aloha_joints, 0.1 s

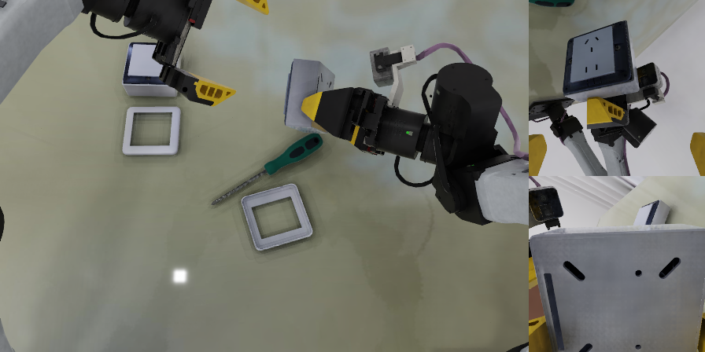R joints 17 94 35 42 -45 49, 346 -83 147, 44 88 -20, 35 -38 -86, 86. L joints -22 116 113 -62 52 -79, 375 17 243, -6 -83 -56, 72 -42 55, 94. Camera -22 4 730, 43 -1 -90, -3 -100 0
[-0.382, 2.031, 1.972, -1.082, 0.911, -1.377, 1.00, 0.293, 1.646, 0.607, 0.737, -0.793, 0.850, 0.91]

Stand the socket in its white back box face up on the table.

[-0.409, 2.023, 1.899, -0.916, 1.002, -1.582, 1.00, 0.268, 1.644, 0.545, 1.106, -0.810, 1.038, 0.76]
